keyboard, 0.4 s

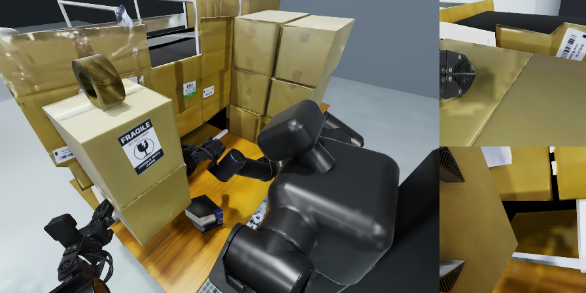R -231 623 606, -84 52 14, 44 82 -37, 103. L -392 595 389, -24 25 94, 93 -23 29, 0. Camera 941, 0 65 76, 100 0 0

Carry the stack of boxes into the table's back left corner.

R> a22 f16 s15 q2 L> a16 f17 s18 k1 q1
